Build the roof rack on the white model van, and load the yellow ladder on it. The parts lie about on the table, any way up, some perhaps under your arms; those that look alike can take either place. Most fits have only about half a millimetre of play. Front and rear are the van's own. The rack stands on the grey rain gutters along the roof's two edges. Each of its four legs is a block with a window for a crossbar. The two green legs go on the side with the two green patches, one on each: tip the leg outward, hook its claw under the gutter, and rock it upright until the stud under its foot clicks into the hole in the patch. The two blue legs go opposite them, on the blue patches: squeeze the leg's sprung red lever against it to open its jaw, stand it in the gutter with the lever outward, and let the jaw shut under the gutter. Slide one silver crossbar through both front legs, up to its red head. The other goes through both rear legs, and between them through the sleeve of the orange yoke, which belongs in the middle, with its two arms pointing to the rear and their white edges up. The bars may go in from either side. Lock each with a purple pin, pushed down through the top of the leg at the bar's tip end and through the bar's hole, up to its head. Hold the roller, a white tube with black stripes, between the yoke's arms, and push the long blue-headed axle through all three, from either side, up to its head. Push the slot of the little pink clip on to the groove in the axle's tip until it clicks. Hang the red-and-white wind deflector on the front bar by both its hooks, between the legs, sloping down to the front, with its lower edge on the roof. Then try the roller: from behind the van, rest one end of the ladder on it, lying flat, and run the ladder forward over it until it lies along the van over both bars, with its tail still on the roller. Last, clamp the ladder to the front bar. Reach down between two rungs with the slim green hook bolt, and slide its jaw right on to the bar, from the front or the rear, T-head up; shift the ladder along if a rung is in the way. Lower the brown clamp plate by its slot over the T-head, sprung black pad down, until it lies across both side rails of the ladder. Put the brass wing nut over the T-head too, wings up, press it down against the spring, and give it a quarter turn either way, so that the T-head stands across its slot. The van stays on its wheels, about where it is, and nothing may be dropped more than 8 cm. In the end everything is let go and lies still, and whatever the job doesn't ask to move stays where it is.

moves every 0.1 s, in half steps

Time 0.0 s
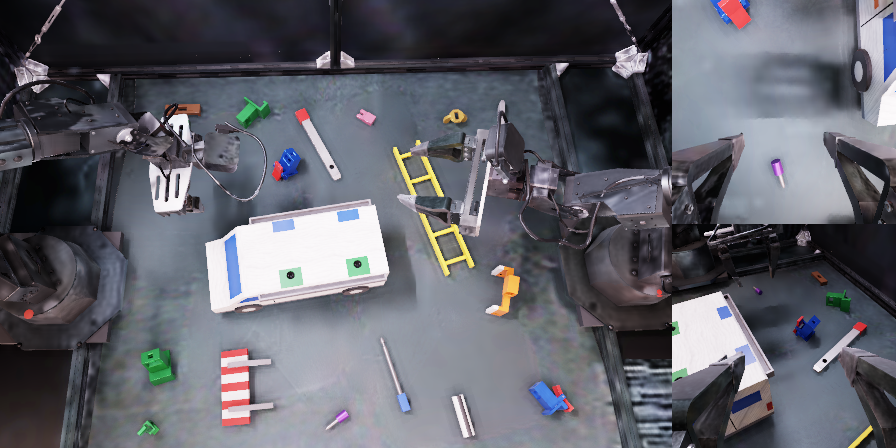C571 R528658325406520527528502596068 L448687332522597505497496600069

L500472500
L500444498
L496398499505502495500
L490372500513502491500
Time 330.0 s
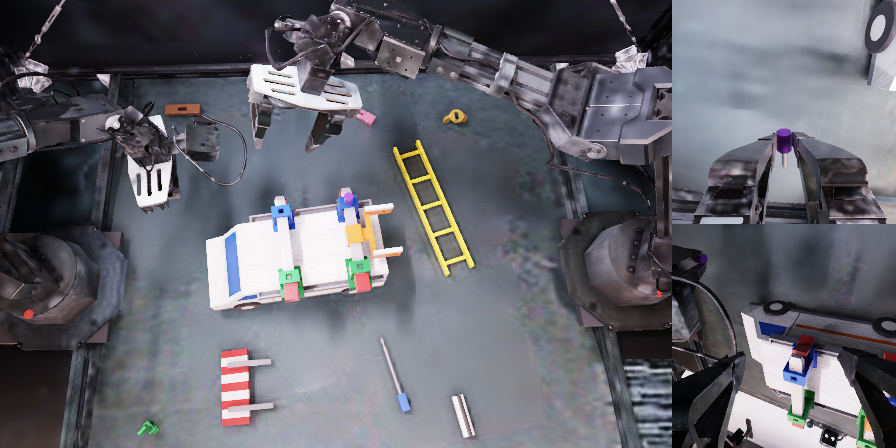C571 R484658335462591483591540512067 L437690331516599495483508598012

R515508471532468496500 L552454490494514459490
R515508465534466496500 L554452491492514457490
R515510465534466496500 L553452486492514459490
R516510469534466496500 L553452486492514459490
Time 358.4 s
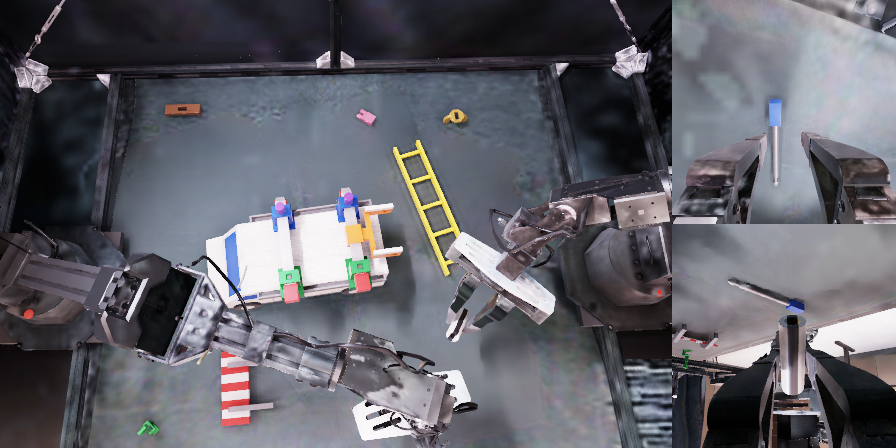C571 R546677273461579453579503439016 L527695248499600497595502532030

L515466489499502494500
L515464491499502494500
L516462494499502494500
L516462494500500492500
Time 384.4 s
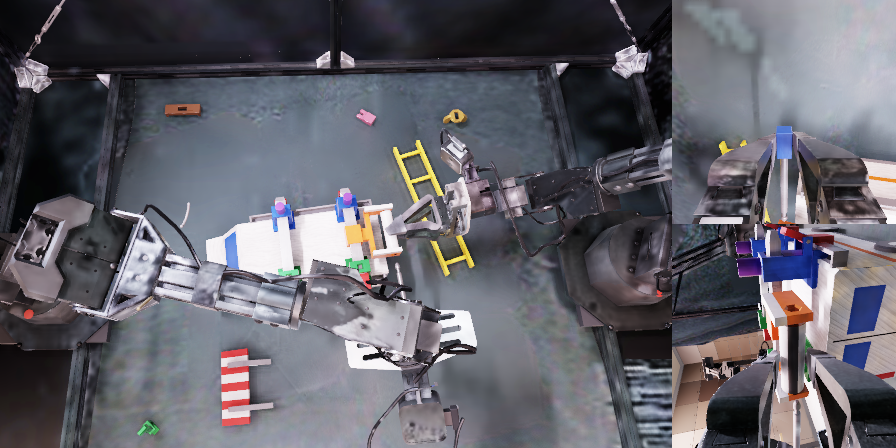C571 R522670307403519485519598503017 L530673269518598504597481515012

L495494521
L496494517
L496496516
L496494516
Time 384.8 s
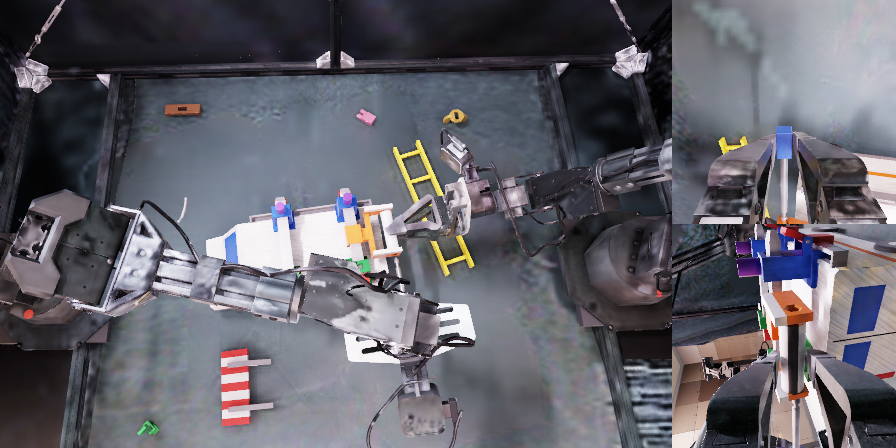C571 R522670307403519485519598503017 L530672271518598504597481515012

L495496519
L495494521
L495496521
L495496521
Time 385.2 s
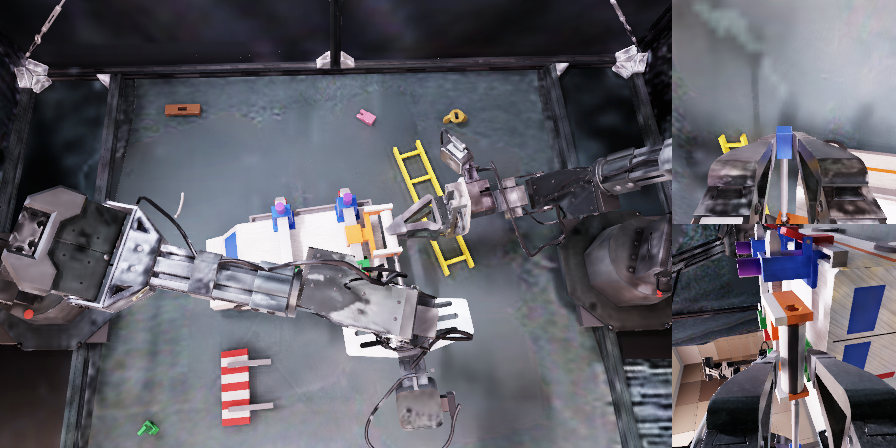C571 R522670307403519485519598503017 L529672272518598504597481515012

L494498523
L496496524
L496496524
L495498528
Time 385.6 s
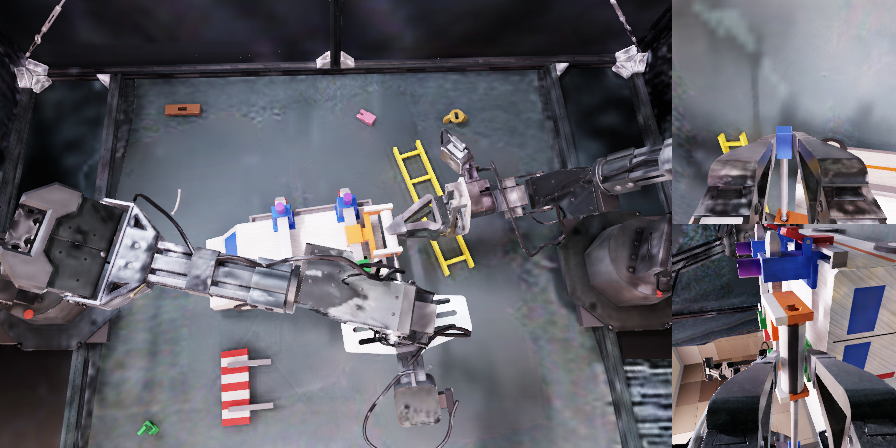C571 R522670307403519485519598503017 L529672273518598504597481514012

L497498530
L496500532
L497498528
L495500530
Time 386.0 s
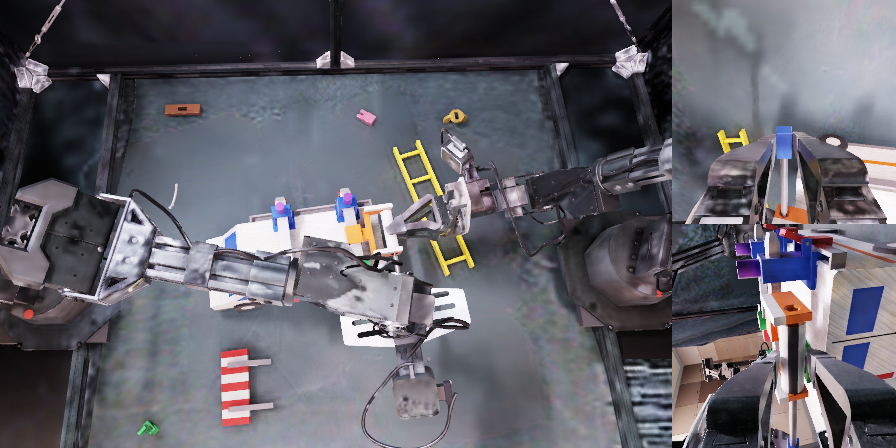C571 R522670307403520485519598503017 L529672275519598504597481514012

L494500532
L496502534
L495500528
L494500523
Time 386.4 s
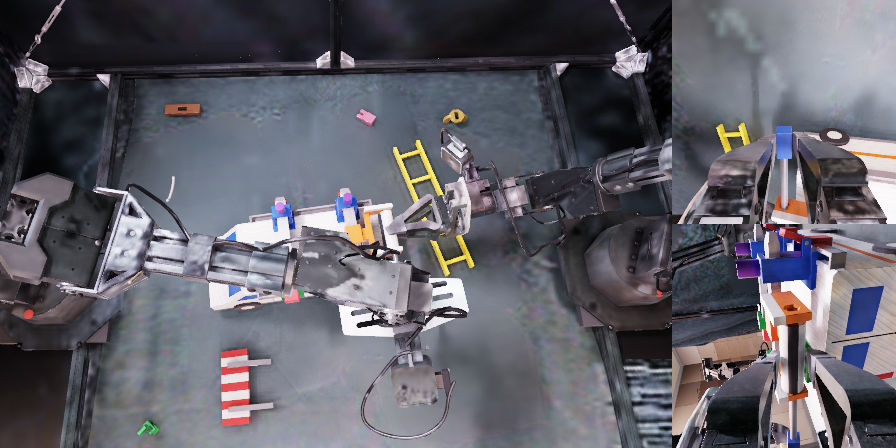C571 R522670307403520485519598503017 L528672278519598504597481515012

L496500526
L496500526
L494500523
L494500523
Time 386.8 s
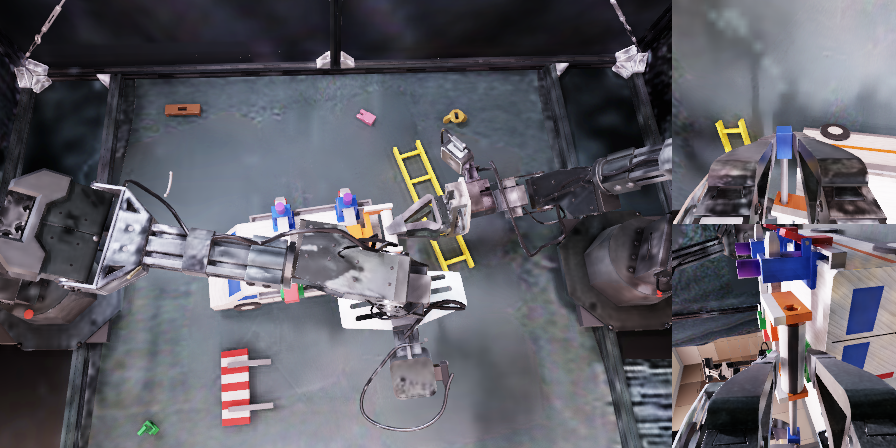C571 R522670307403520485519598503017 L528672280518598504597481515012

L496500524
L494498523
L494500523
L496500526
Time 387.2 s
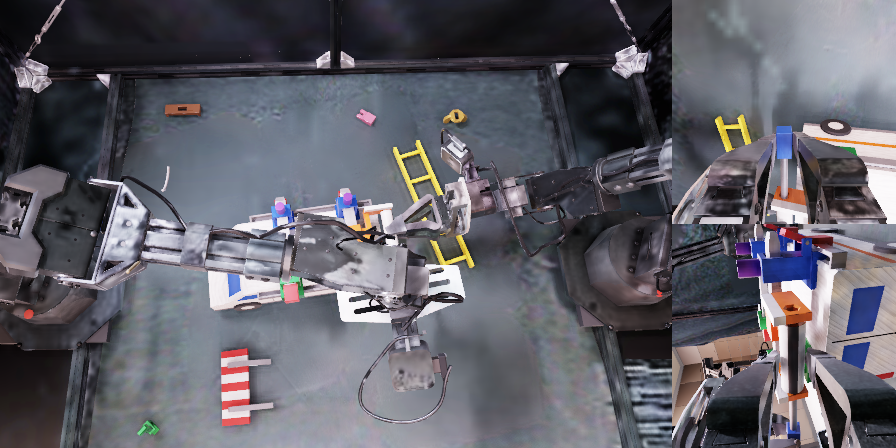C571 R522670307403519485519598503017 L528672282519598504597481515012

L496500526
L494502525
L495500528
L495502528
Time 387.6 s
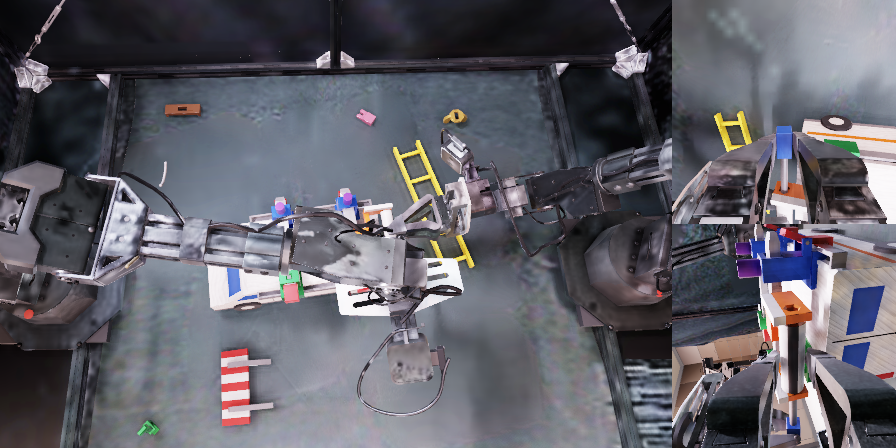C571 R522670307403519485519598503017 L527672284519598504597481515012

L495500528
L495500528
L495500528
L496500526
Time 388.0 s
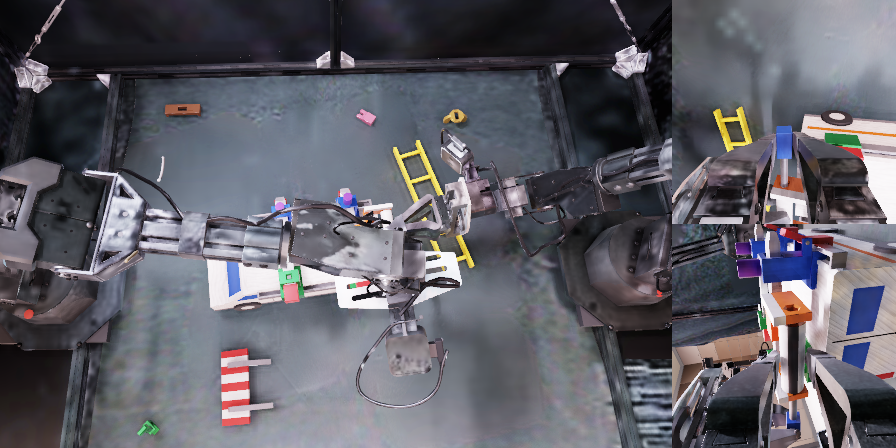C571 R522670307403519485519598503017 L527672286519598504597481515012

L494502525
L495500528
L495500528
L493500527
